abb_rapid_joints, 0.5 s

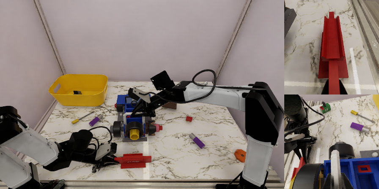R joints 46 109 86 -22 -43 -23, 262 31 174, -13 84 -53, 98 5 -17, 12. L joints -54 89 10 45 29 18, 118 108 21, 5 -86 -50, -100 -5 0, 11. Camera -161 -1 647, 76 0 -65, 0 -100 1
T_ROB_R: MoveAbsJ [46.1,109.4,85.6,-22.1,-43.2,-23.4], vmax, fine, tool0;
T_ROB_R: g_MoveTo 12.4;
T_ROB_L: MoveAbsJ [-54.2,89.1,10.3,44.6,29.4,17.8], vmax, fine, tool0;
T_ROB_L: g_MoveTo 10.8;

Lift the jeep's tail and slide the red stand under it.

T_ROB_R: MoveAbsJ [44.6,111.4,91.4,-25.3,-46.3,-23.0], vmax, fine, tool0;
T_ROB_R: g_MoveTo 0.0;
T_ROB_L: g_MoveTo 0.0;
